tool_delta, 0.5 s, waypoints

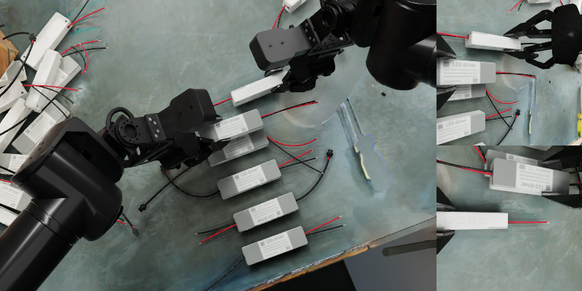R 101 947 307, -40 91 -15, -38 -1 92, 21. L -3 918 208, 66 71 24, 34 0 -94, 31. Camera 975, 0 98 20, 100 0 0

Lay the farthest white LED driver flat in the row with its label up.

R490510461501500498479 L500496500500500500469
